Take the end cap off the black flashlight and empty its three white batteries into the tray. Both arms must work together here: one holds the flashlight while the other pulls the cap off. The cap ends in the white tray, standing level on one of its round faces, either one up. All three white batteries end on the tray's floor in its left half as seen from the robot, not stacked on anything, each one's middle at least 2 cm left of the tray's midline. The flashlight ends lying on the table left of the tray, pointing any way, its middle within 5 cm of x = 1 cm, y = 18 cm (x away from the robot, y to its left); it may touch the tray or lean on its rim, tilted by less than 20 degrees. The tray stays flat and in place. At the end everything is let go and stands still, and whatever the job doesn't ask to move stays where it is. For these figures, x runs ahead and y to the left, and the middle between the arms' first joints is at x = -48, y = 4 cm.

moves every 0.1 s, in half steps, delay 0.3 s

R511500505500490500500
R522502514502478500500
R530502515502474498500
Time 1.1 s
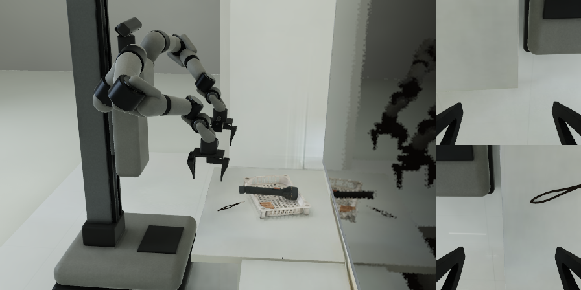C520 R489677646495600501599505489089e434589596 L499677733497600498401497512089e454589795

R522500514502480500500
R520500514500480500494e519484512
R526500515500476500494e522484514
R534494521502474498500
R528494517502480498500
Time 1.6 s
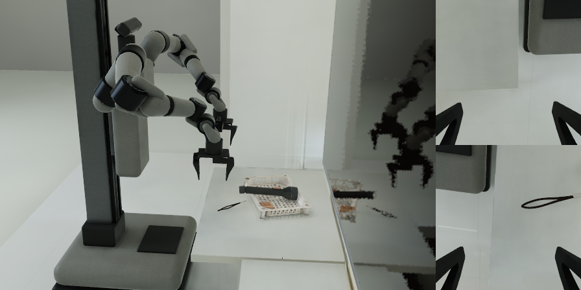C520 R493678647495600500600505504088e436589597 L499677733497600498401497512089e454589795

R524498514502480498500
R526500515502476498500
R532498517502474498500
R524498514502480500500
R524498514502480500493
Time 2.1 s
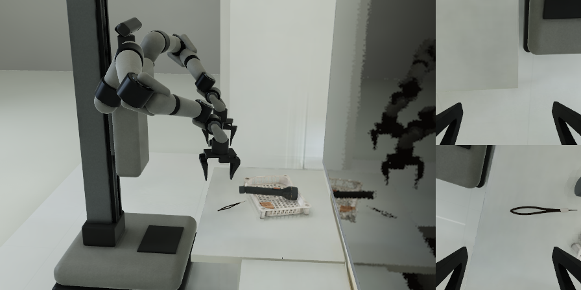C520 R499679649495600500597505522083e440588599 L499677733497600498401497512089e454589795

R526500515500476498493
R532500519500474498500
R522498518502480500500
R524498514502480500500
R524502514500476500500
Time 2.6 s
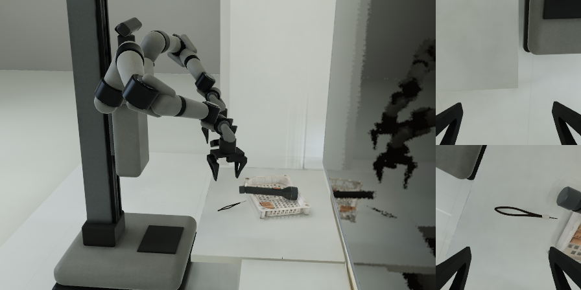C520 R505679652496600499591504540076e443589600 L499677733497600498401497512089e454589795

R530500517502474498500
R520500518502480500500
R520502516500480500493
R520504518500476502493
R526502519502474500500
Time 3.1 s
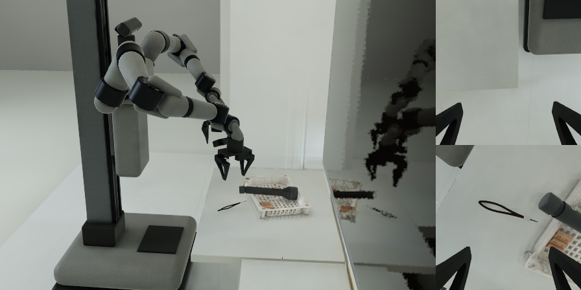C520 R512678654498600499583503556076e448591602 L499677733497600498401497512089e454589795

R520502516502480500500
R518504514502480500500
R520504518502476502500
R526504519502474500500
R518504518502480500500
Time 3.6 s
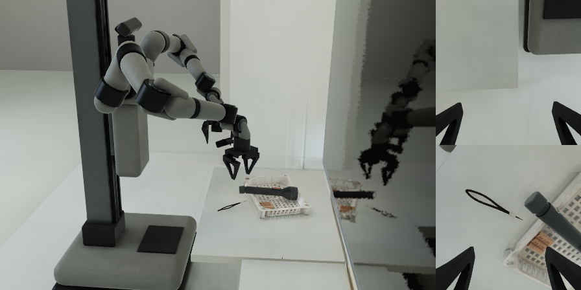C520 R518679656498600498572502570069e452593604 L499677733497600498401497512089e454589795

R516504518502480502493
R522504516500476502493
R528502519500474500500
R518502518502480500500
R516504518502480500500
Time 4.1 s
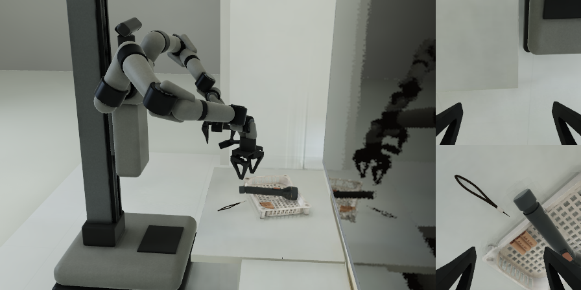C520 R523679658498600498557502582064e456596607 L499677733497600498401497512089e454589795

R520506516502476500500
R526504521502474500500
R518502520502480500500
R518502522502480500493
R520504520502476502493
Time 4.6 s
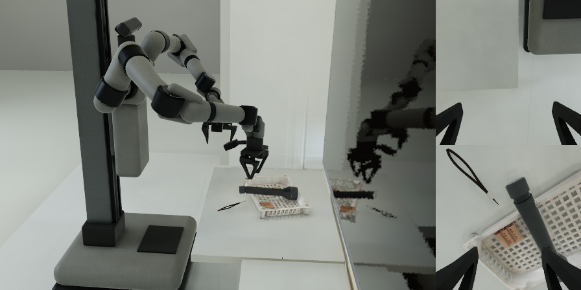C520 R529679660499600498541502591062e462599611 L499677733497600498401497512089e454589795

R526504521502474502500
R518504522504480500500
R514504521504482500500
R516506518502480502500
R518506518502480500500
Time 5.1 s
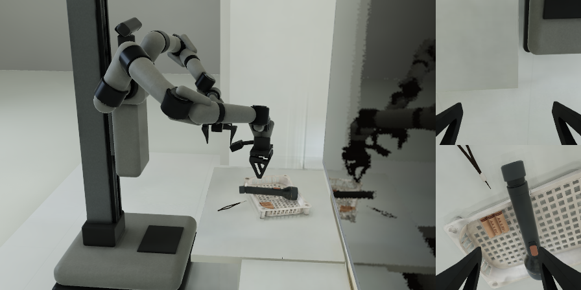C520 R536680662500600498524502597055e468602617 L499677733497600498401497512089e454589795

R515506525504480500500
R510506521504484502500
R508510515502490502495
R504514516502492500494
R499516514502494502500
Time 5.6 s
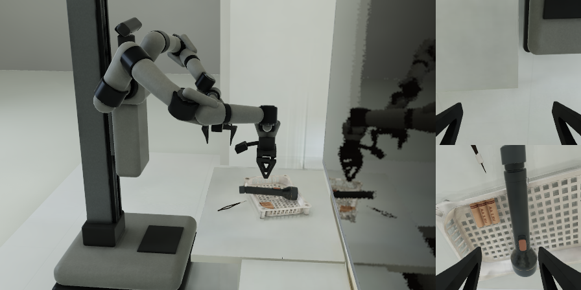C520 R540681664501600498509502600055e472605623 L499677733497600498401497512089e454589795

R499514512502494502500
R501512512502494502500
R501510514504494502500
R499510512504494500500
R499510512
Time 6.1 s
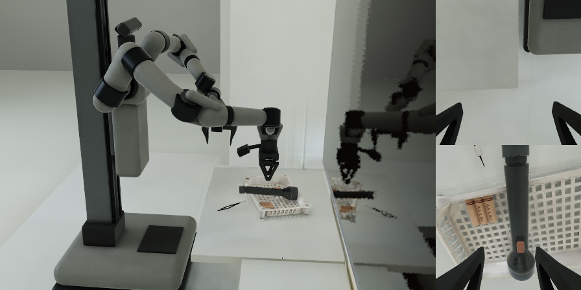C520 R542683664501600497505503600050e474607626 L499677733497600498401497512089e454589795

R499510510502494502500
R501508514502494502500
R501510514
R499512514502494502500
R499512512502494502500
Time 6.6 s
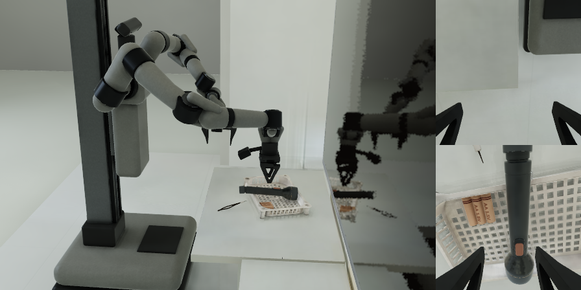C520 R543686665501600498502502600050e475609628 L499677733497600498401497512089e454589795

R499510514502494502500
R497510514504494502500
R497506512
R495504509
R497502508
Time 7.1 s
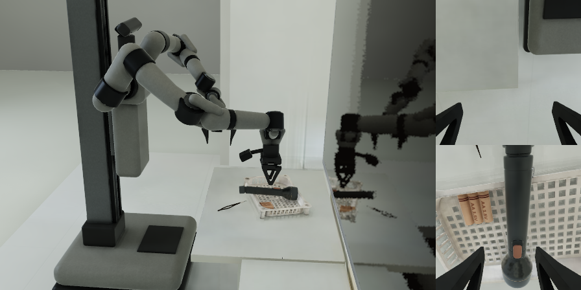C520 R544688665501600498499502600050e476610631 L499677733497600498401497512089e454589795

R497500508
R497500508
R497500508
R497500508
R499502506
hold
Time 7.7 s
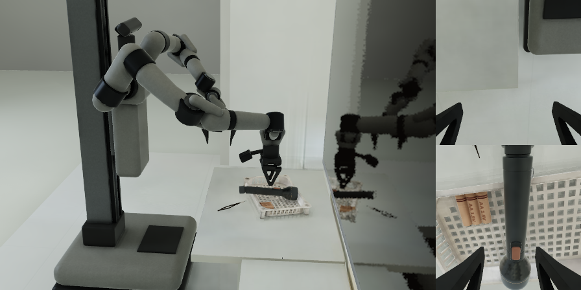C520 R543688666500600498498502600050e476611631 L499677733497600498401497512089e454589795

hold
hold
hold
R498510500500500498495
R496522502500500498495
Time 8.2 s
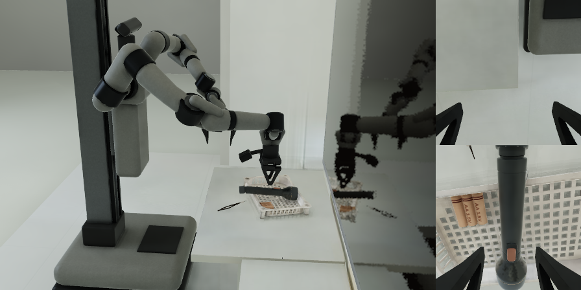C520 R543689667500600499497501600050e476611632 L499677733497600498401497512089e454589795

R494532505500500500495
R496532504498500500495
R499518506500500498495 Le503480492
R501518508502500498495 Le505476489
R502524502 L510494499
R500528502 L510494497
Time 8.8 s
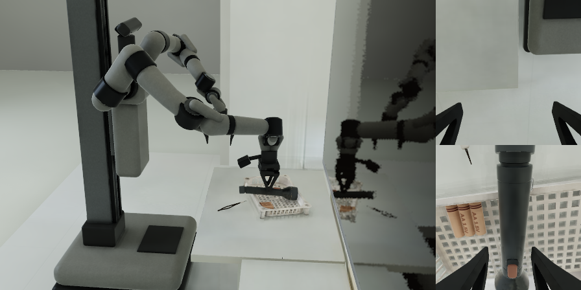C520 R542694667500600499497501600041e476615632 L498677733496600498401496512089e454588795

R499526506 L496504498
R500522502 L496504500
R502512502500502500495 Le503482492
R500504502500500500495 Le501482492
R502500502500500500495 L504496500
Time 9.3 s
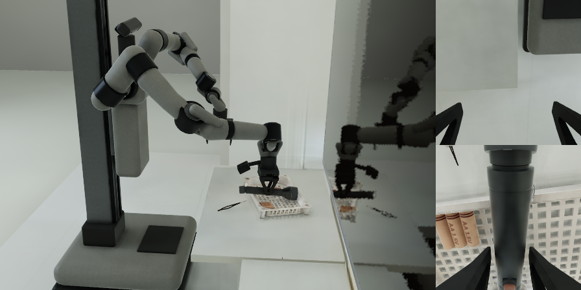C520 R542700667501600499497501600037e476618633 L499677733497600498401497512089e455586794

R502498502500500500495
R500500502500500500495
R500498502500500500495
R502498502500500500495
R502498502500500500495
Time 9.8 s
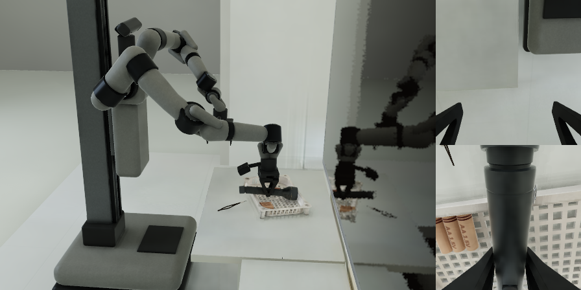C520 R542701667501600499497501600028e476619634 L499677733497600499401497512089e455584793

R500500500500500500495
R500500500500500500495
R500500498500500500495
R500500498498500500495
R500492500500500500508 L503496490494498499495
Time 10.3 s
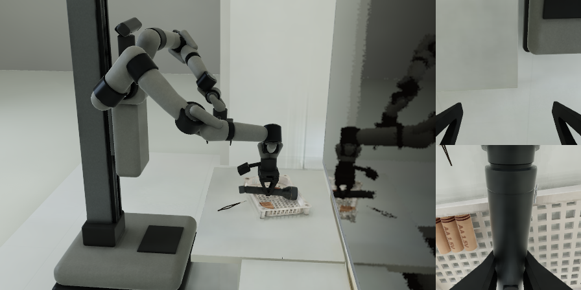C520 R542701668501600499497501600022e476619634 L499677733497600499401497512089e455584793

R500484500 L504492477490494497495
R502478498 L507490471488494497495
R508474495 L499492470486494499495
R508476495 L498496478490494499495
R506472497 L498494482492496499495e501488494
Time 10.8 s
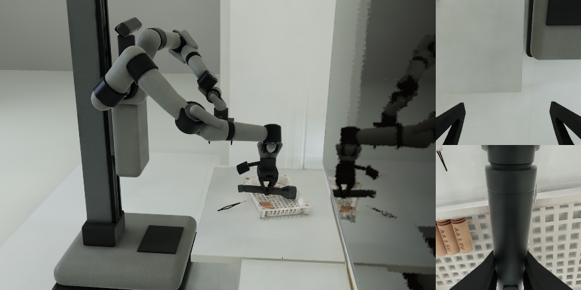C520 R541700669499600500497499600022e476618634 L500676730499600494401499510084e455584793

R504468498 L498496482492496499495e503484492
R506464495500502498500 L508490481492496497495
R508462495 L512488481491496495495
R507462493500504498500 L506492481492496497495
R507462493 L502494480492496499495
